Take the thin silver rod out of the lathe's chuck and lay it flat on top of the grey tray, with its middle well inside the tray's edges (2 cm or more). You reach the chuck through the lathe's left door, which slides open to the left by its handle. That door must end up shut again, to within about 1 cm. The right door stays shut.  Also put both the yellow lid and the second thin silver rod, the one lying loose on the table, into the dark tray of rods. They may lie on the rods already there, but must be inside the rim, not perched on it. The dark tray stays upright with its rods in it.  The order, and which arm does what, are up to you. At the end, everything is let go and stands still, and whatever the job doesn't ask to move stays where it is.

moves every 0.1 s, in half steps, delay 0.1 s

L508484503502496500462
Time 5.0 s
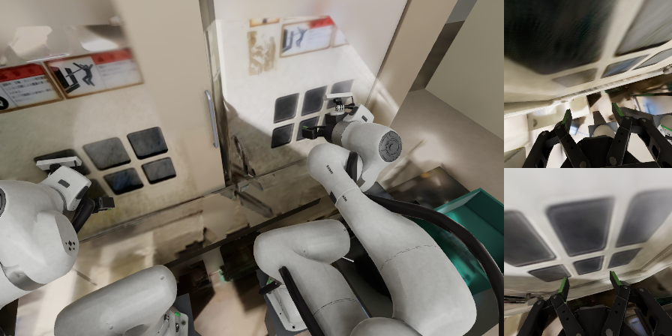C551 R553652424473554580595501531088e560625257 L391654341485587548596500529088e455645214

L517468508506494499462
L538430517512486498466
L554406522517480496476
L565390527516480500486
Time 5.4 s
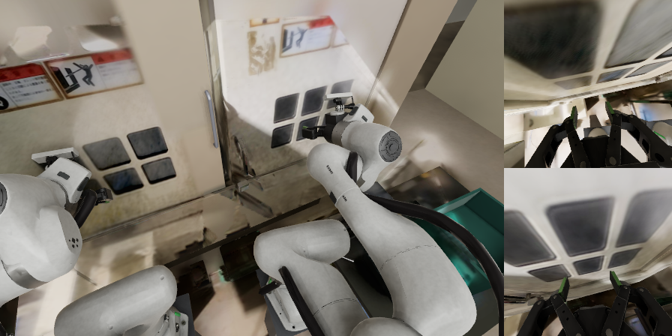C551 R553652424473554580595501531088e560625257 L394647343484584551594497534065e456645214

L569396528516480498495
L576410537516486498500
L582422537514490502500
L593442545512496504500
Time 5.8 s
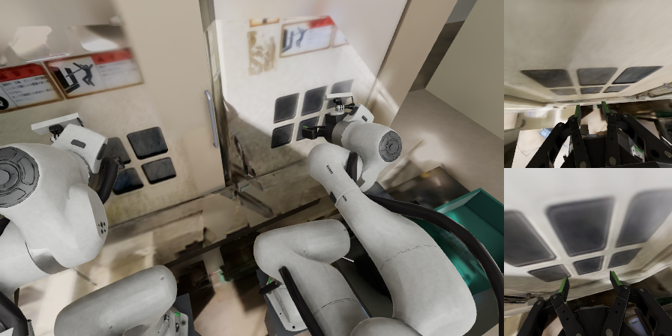C551 R553652424473554580595501531088e560625257 L411623350476576560588491546050e460642217

L602452550511500506500
L612466554509506507500
L618474553509510509500e493476505
L622476555509510509500e491470509
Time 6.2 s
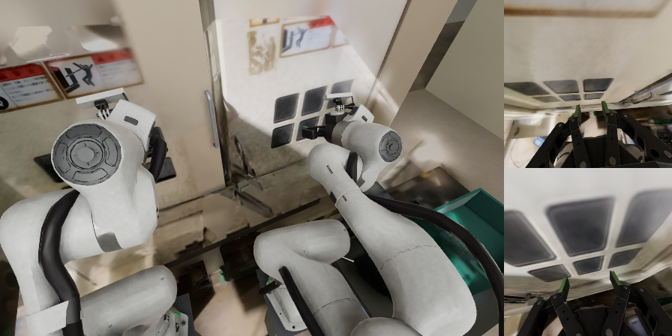C551 R553652424473554580595501531088e560625257 L433614360473570566589493544050e463639219

L619478557509510509500
L617478557507510509500
L617474559507510509500
L606476551507508509500
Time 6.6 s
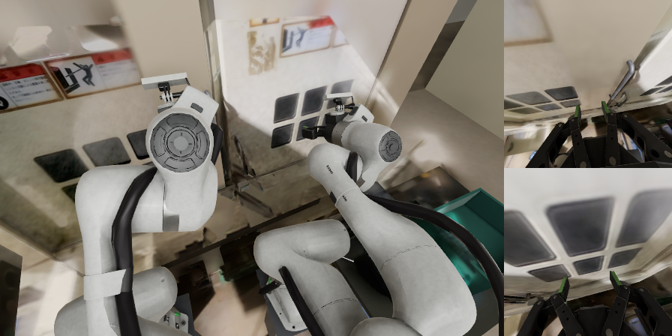C551 R553652424473554580595501531088e560625257 L458609371474563573593497536050e463633222

L595480545507506507500
L560488531505504505500
L538490519
L513496508
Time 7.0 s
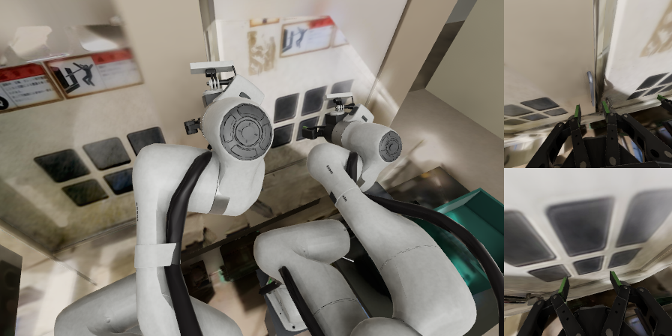C551 R553652424473554580595501531088e560625257 L474606379473559576595501532050e468629228

L508498503
hold
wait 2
L493510519
L487518537
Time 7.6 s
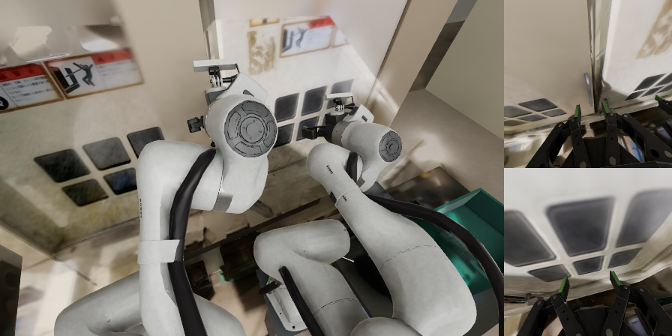C551 R553652424473554580595501531088e560625257 L476606380474559576595500532050e469628229

L482528554
L484530554
L491524537
L495514524
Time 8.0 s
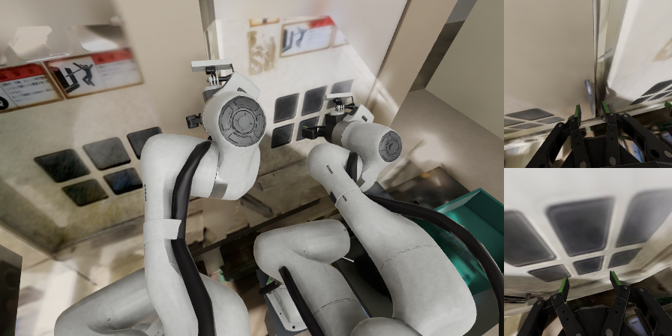C551 R553652424473554580595501531088e560625257 L472611389473559576595500533050e470625233

L499504508500502500460
L500502502500502500460
L500500500500502500460
L500500500502502500463
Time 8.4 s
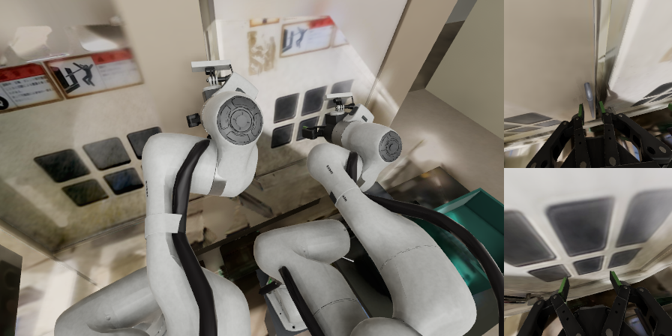C551 R553652424473554580595501531088e560625257 L472612391474559576595501532037e471624234

L500500500502502500473
L500500500500500500483
L500500498500500500489
L500500498500500500489
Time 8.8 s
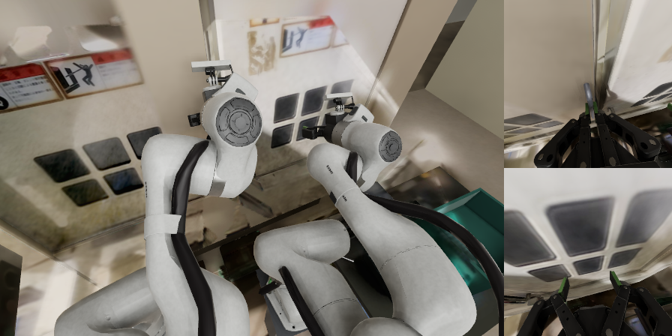C551 R553652424473554580595501531088e560625257 L472612391474558577595500532011e470624234

L500500498500500500489
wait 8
R487492490498498498460 L492500497
R474484482497496495460 L487500494
R445464458493492491461 L468500485500498500490
R427452442492488487470 L452500481
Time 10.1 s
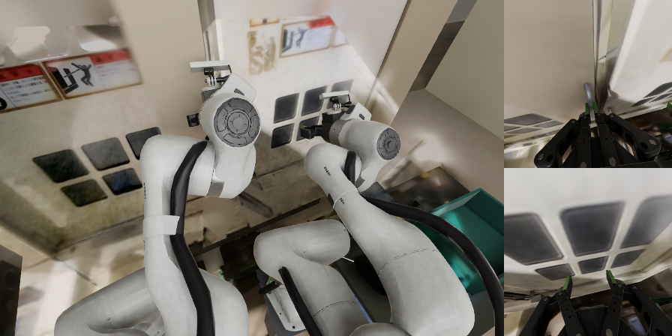C551 R548649422472555579594499534071e559628255 L471612391474559577595500532011e470625233

R411442429488486486479 L429500472500494500490
R411442431488486486488 L418500466500494500490
R404442436488484486500 L401500460500492502490
R404444436490484486500 L391500457500494502490
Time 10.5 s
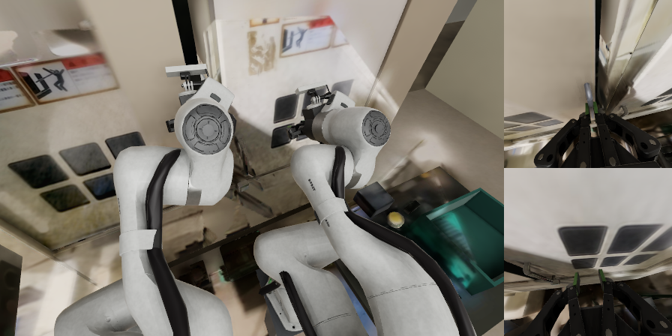C551 R531638408471564571589491544045e558637250 L457612386472559576594500534011e468628229

R404450438494484485500 L383500454500492502490
R401454442498486486500 L383500454500492500490
R396466449502486488500 L385500454500492500490
R391470453504484488500 L389498456500494502490
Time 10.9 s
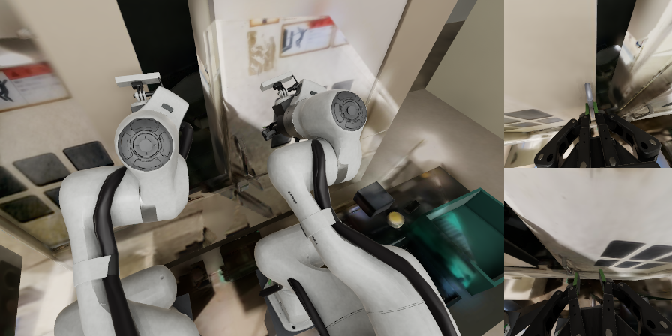C551 R511628396471569566582483554045e563638251 L434612377469559575592500539011e465632224

R389478458508484489500 L387498456500492502490
R386482464512484489500 L385498454500492502490
R383490472517484492500 L383498454500492502490
R380496475519484493500 L381498453500492502490
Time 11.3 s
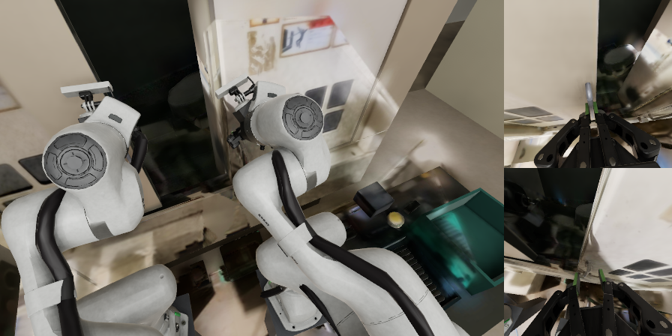C551 R490623388469567567574473562045e567636254 L415612370467559573591500542011e464635222

R376504479523482493500 L383498454500490502490
R371506482525482493500 L383498454500490502490
R371508484525482495500 L385496454500492502490e497486506
R373506485525482495500 L385496454500492502490e493478507
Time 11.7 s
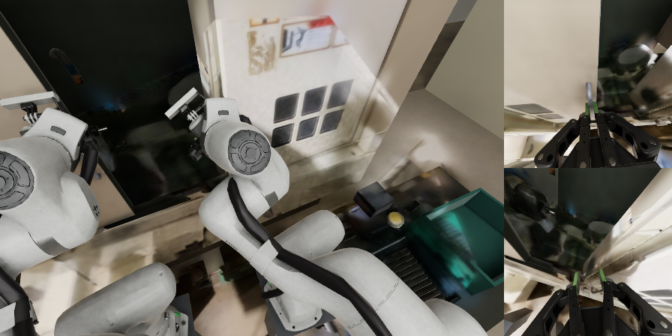C551 R462623383462556574562456565045e566629257 L389613360463559572589500546011e464634222

R387504484523484495500 L403496460500492502490
R401504486521488495500 L420496467500492502490
R434502493515492496500 L450496479
R458500498508496499500 L468496485
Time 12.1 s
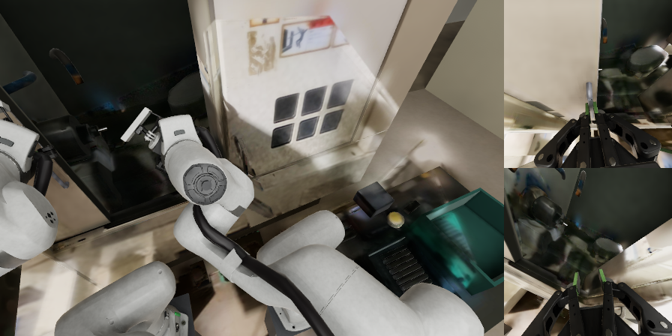C551 R440624380456546577553444564045e559620260 L371613353460559570587500550011e463631223

R484500500 L485496492
R492500497 L493496495
L495496495
L495496495
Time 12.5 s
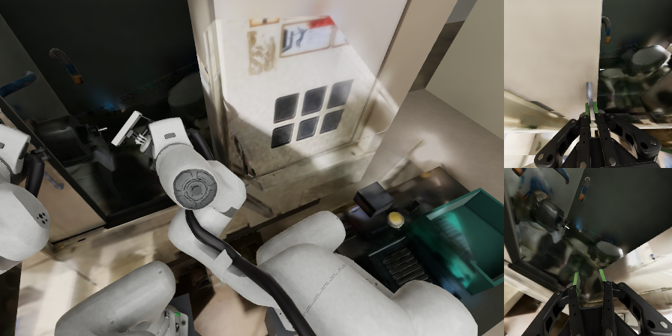C551 R436624380455544578552442563045e556618260 L369613352460559570587500550011e463630224

L495496495
L495496495
L495496495
L495496495
L495496495
L495496495
L495496495
L495496495
L495496495
R486506512503498496500 L495496495
R475510523503496492500 L495496495
R444520553508492485500 L495496495
R425524572511490479500 L495496495
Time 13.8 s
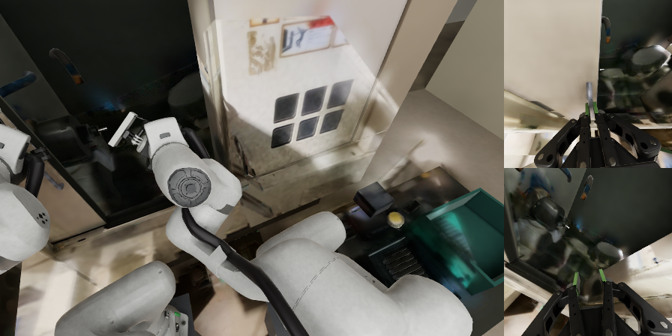C551 R432626383455545578548438563045e550614263 L369613352460559570587500550011e463630224

R409530586511490477500 L495496495
R409528586511490475500 L495496495
R406528580513488476500 L495496495
R408530580513488476500 L495496495
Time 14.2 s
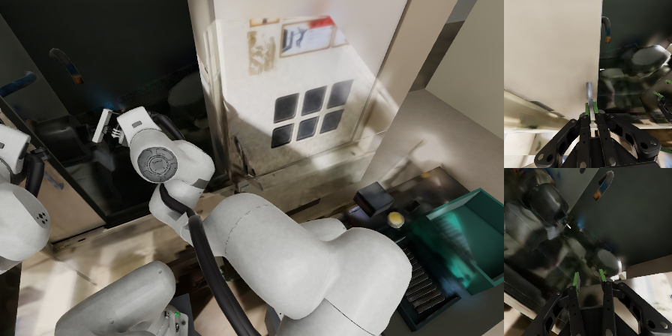C551 R415633399457546578530427561045e528600275 L369613352460559570587500550011e463630224

R408532584513488478500 L495496495
R406532584511488477500 L495496495
R405536576509486479500 L495496495
R404542569509484479500 L495496495
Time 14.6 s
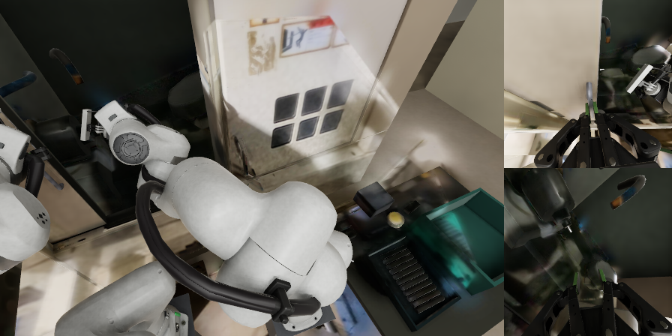C551 R399639414458547578514418556045e508595290 L369613352460559570587500550011e463630224

R401550559506480483500 L495496495
R400558555502478486500 L495496495
R403560543500476488500 L495496495
R436538527499482494500 L495496495
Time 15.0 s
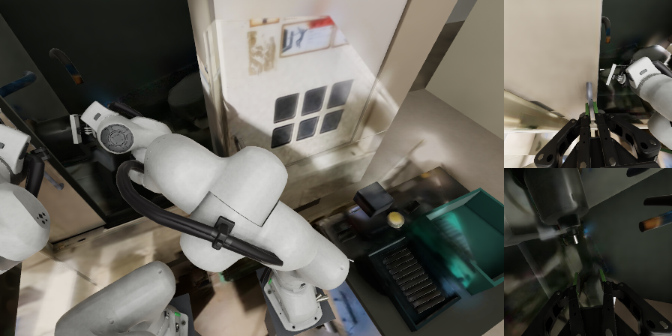C551 R377651428454550573493416553045e491596311 L369613352460559570587500550011e463630224

R438542522499484496500 L495496495
R456530510499488496500 L495496495
R442542522497486494500 L495496495
R434546523497480492500 L495496495
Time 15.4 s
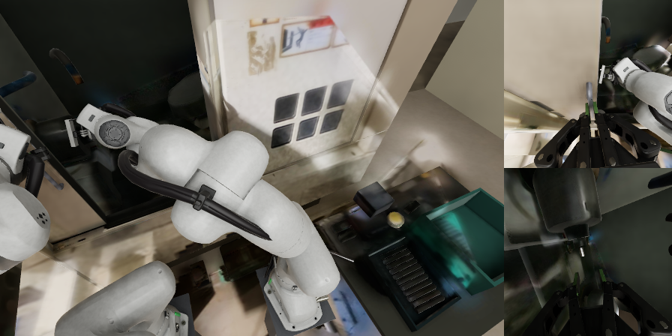C551 R366659432448553568484417553045e484600324 L369613352460559570587500550011e463630224

R443544520497484494500 L495496495
R465528519498490498500 L495496495
R482512498 L495496495
R494504497 L495496495
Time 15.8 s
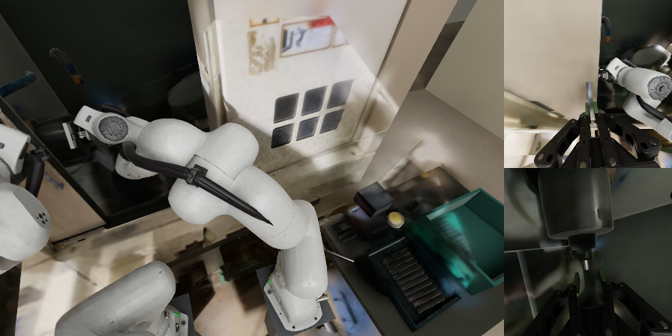C551 R356666436444555562476418552045e480604335 L369613352460559570587500550011e463630224

L495496495
R500504498 L495496495
R500506498 L495496495
R500506498 L495496495
L495496495
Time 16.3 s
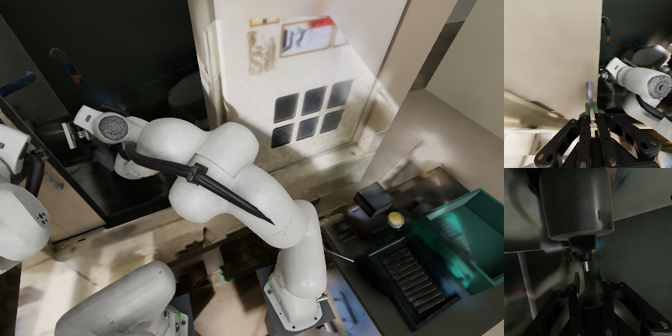C551 R356666436444555561476418552045e480604335 L369613352460559570587500550011e463630224

L495496495
L495496495
L495496495
L495496495
L495496495
L495496495
R495508509 L495496495
R491518519 L495496495
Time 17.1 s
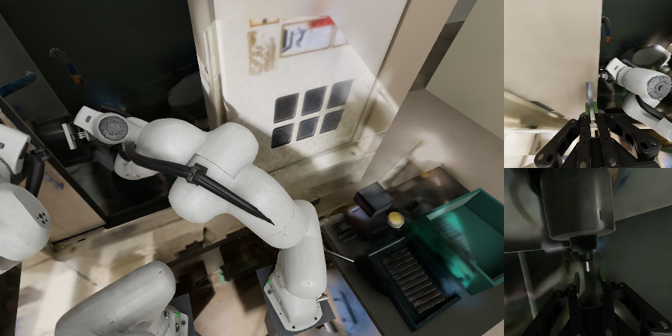C551 R356666436444556561476418552045e480604335 L369613352460559570587500550011e463630224

R483532534 L495496495
R478538541 L495496495
R475530537 L495496495
R474520527 L495496495
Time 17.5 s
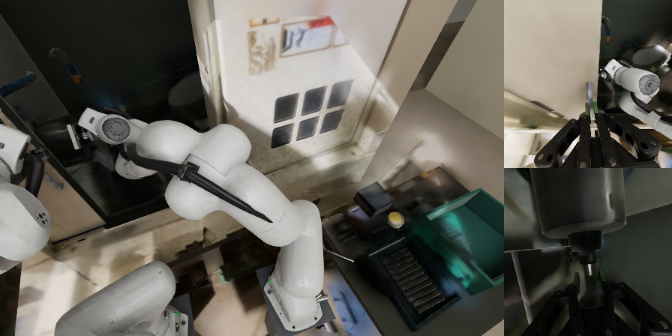C551 R354672442444556561476418552045e476609340 L369613352460559570587500550011e463630224

R480510513 L495496495
R488508511 L495496495
R495504505500500500460 L495496495
R498500502500500500460 L495496495
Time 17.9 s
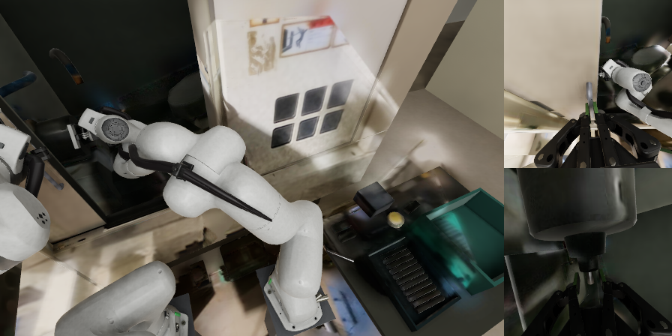C551 R350676446444555561476418552044e473614344 L369613352460559570587500550011e463630224

R498500498500500500460 L495496495
R500498500500500500468 L495496495
R500498502500500500476 L495496495
R500502500500500500485 L495496495
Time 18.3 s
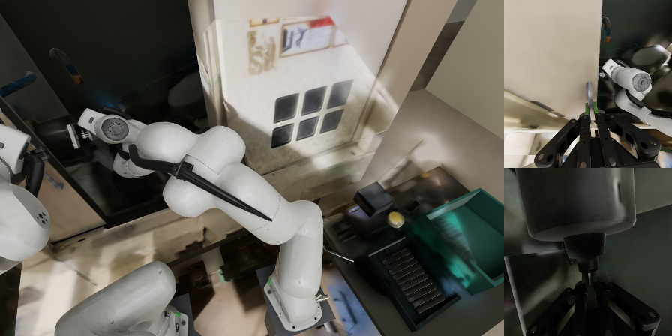C551 R350676446444555561476418552015e473614344 L369613352460559570587500550011e463630224

R500502500500500500486 L495496495
R500502500500500500486 L495496495
L495496495
L495496495
L495496495
L495496495
L495496495
L495496495
L495496495
L495496495
L495496495
L495496495
L495496495
L495496495
L495496495
L495496495
L495496495
L495496495
L495496495
R508500503 L495496495
R517500508 L495496495
R538500517 L495496495
R557500526 L495496495
R565500529 L495496495
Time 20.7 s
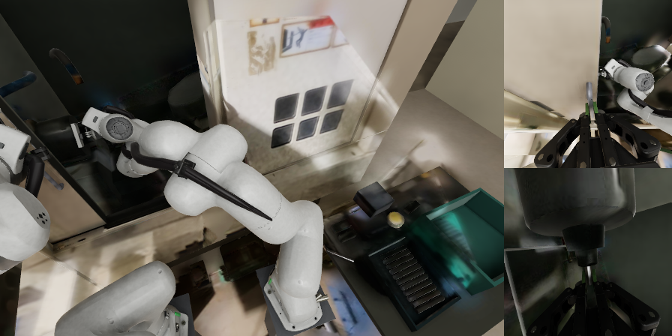C551 R354676448444555562476418552015e474613344 L369613352460559570587500550011e463630224

R500500500 L500500500500500500490
R500500500
R475496489
R493498495
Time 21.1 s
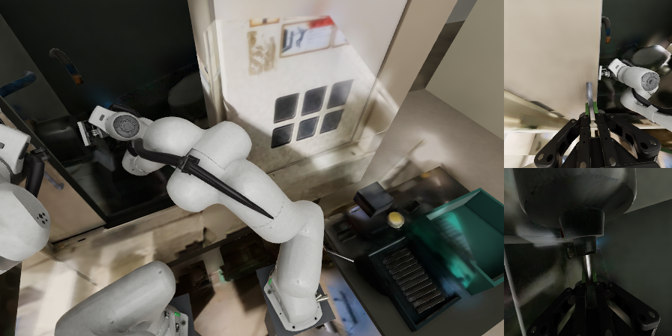C551 R356676450444555562476418552015e476612345 L369613352460559570587500550011e463630224

R492498497
R492498497
R496498497
R500498500
R512498504
